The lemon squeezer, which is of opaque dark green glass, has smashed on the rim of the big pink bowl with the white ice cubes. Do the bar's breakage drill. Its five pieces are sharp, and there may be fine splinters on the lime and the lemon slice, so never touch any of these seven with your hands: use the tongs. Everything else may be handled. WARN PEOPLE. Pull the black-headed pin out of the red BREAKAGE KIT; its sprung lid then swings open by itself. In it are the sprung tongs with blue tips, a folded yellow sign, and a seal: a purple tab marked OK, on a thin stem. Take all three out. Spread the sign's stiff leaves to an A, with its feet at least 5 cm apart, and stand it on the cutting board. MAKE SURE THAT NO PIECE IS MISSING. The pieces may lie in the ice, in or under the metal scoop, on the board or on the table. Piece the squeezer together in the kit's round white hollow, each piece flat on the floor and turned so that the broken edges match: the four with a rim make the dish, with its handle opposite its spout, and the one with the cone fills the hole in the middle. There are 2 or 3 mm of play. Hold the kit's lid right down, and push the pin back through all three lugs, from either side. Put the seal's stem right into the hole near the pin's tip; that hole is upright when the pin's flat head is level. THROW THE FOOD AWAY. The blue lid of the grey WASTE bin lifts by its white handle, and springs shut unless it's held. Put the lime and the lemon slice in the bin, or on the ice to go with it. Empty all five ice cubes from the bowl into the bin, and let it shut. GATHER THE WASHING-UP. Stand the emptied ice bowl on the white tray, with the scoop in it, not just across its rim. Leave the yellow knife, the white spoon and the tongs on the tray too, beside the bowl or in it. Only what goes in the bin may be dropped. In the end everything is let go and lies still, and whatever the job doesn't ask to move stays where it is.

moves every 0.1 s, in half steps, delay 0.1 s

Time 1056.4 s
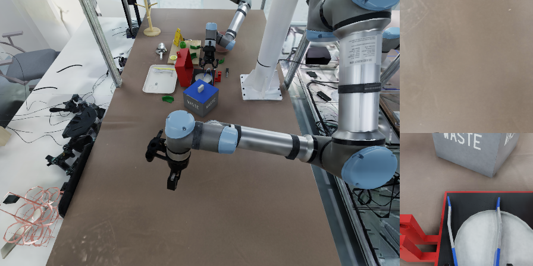C554 R514743559494578437401500511066 L481683332489599495523507597087

hold
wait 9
R498500498500500502460
R498500500500500502460
R498500500500500500460
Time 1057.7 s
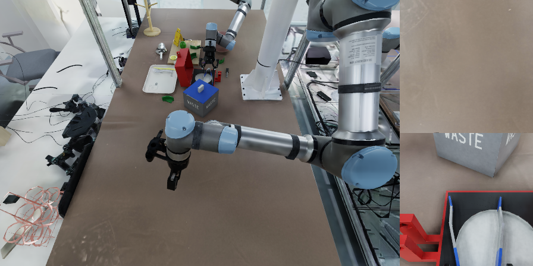C554 R515743559493578437401500511066 L481683332489599495523507597087

hold
R500500500500500500475
R500500500502500500489
hold
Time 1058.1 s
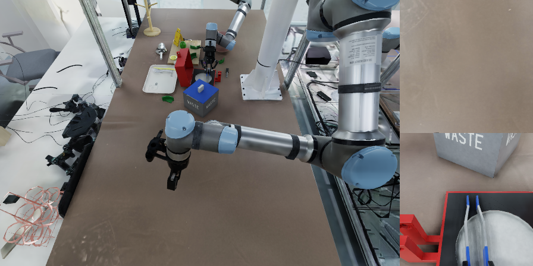C554 R515743559493577437401500511026 L481683332489599495523507597087

hold
hold
hold
hold
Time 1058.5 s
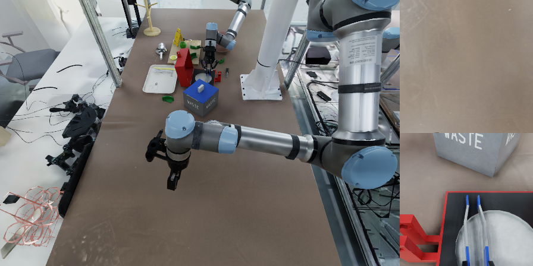C554 R514743559493578438401500511026 L481683332489599495523507597087

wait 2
R500490500
R500478500
R500476500
R498468502
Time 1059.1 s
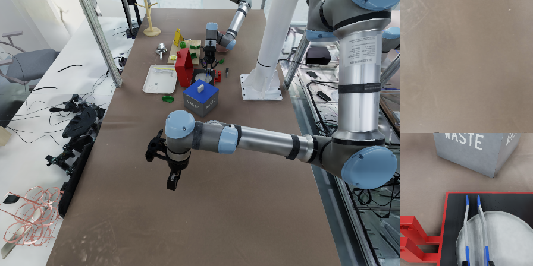C554 R515742558493578438401500511026 L481683332489599495523507597087

R496462502
R496456502
R498456502
R498456502
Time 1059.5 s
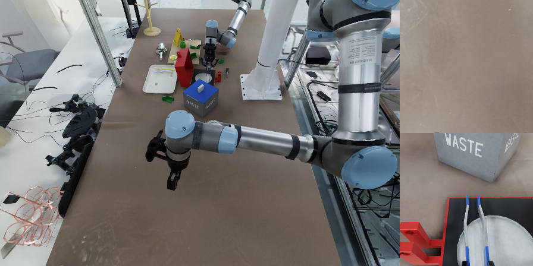C554 R515738559493578438401500511026 L481683332489599495523507597087

R498456502
R498466500
R498476500
R498486500
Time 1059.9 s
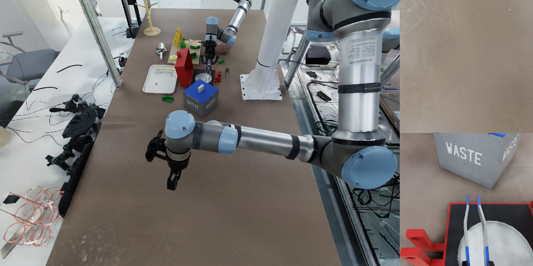C554 R515733559493578438401500511026 L481683332489599495523507597087

R498492502
R496496502
R496498502
hold
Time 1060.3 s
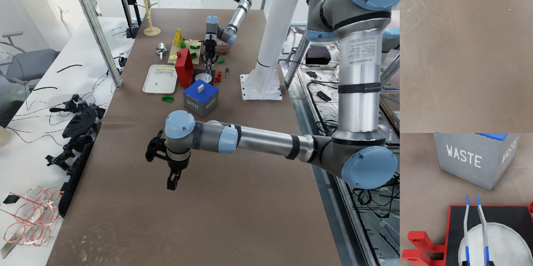C554 R515732559493578438401500511026 L481683332489599495523507597087

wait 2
R498500506502504498500
R495496524508512492500
R492490550516524486500
R489480582525538477500
R491470612533550469500
R494462634541560465500
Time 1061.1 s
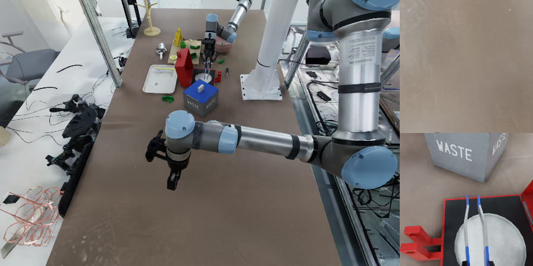C554 R513731564492582443402504519026 L481683332489599495523507597087

R501454648543566465500
R509450648541566467500
R512452634537560471500
R513460606527548479500
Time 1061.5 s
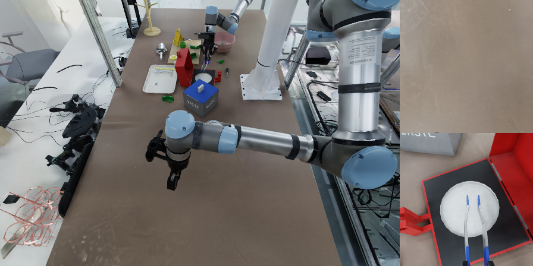C554 R513726580492591460412513545026 L481683332489599495523507597087

R512472572520532485500
R507482542512520492500
R505490522506510496500
R502494510
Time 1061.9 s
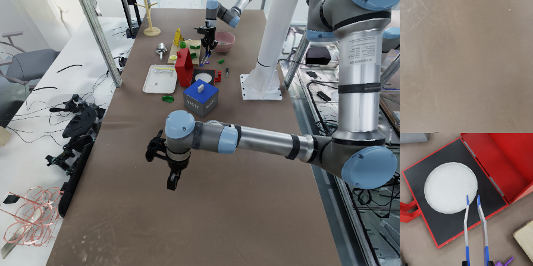C554 R514722591494595470421514560026 L481683332489599495523507597087

R502498506
hold
R500498510502506498500
R495492532510518494500
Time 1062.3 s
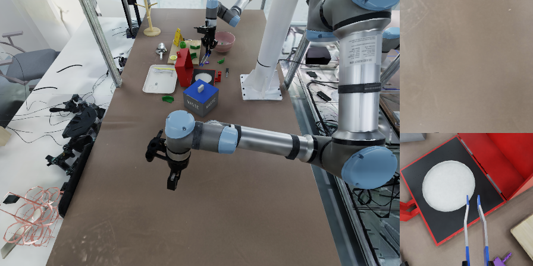C554 R514722592494595471422514561026 L481683332489599495523507597087

R490484566518534487500
R489474604527554481500
R492462636535570475500
R499452656541582473500
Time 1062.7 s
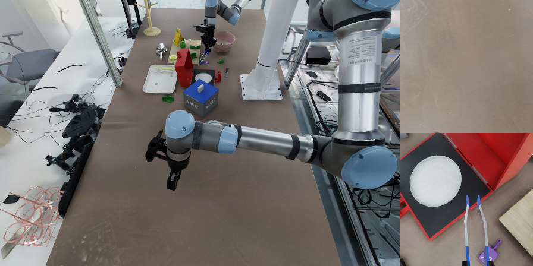C554 R513720598495597478431513571026 L481683332489599495523507597087

R509446660541586473500
R514446646537580477500
R518454616529564481500
R514468578520544487500
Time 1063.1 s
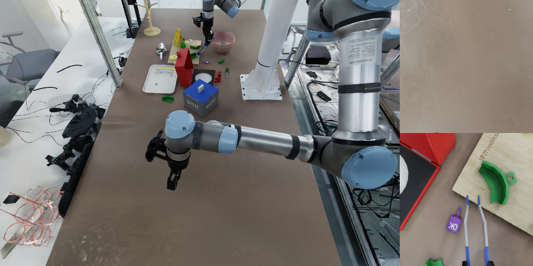C554 R514714617501600495459505591026 L481683332489599495523507597087

R509480546512526494500
R505490524506514496500
R502494512504506498500
R502498506
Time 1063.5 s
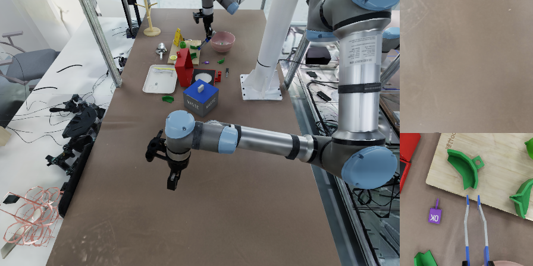C554 R515711624505600501473501596026 L481683332489599495523507597087

hold
hold
hold
hold
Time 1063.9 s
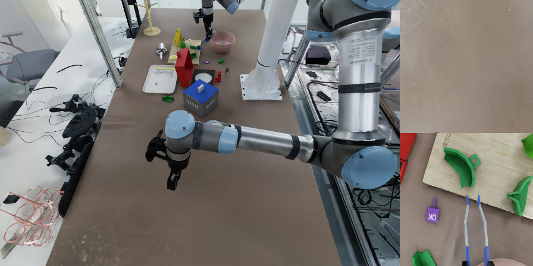C554 R515711625505600502474500597026 L481683332489599495523507597087

hold
R490504496
R478508495
R468514493
R470514497500502500500
R470516497
R470516497
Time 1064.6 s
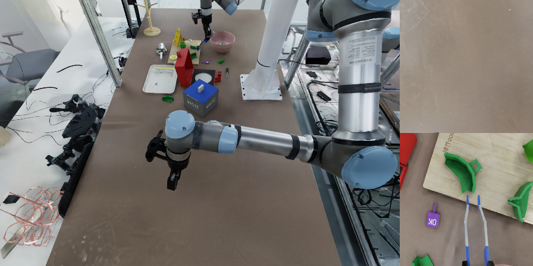C554 R512712624505600502474500596026 L481683332489599495523507597087

R470518495
R470518495
R472518495500502500500
R474516497
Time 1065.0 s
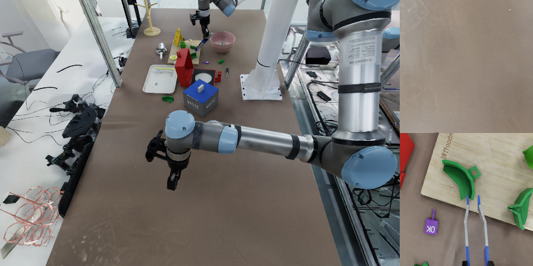C554 R509714623505600502474500597026 L481683332489599495523507597087

R476516497
R480512499
R486514498
R490514500
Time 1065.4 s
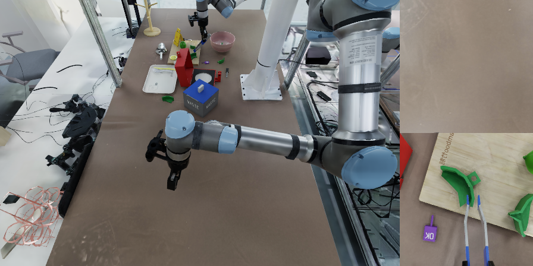C554 R506716623505600502475500597026 L481683332489599495523507597087

R492516500
R494516500
R494516500
R496514500
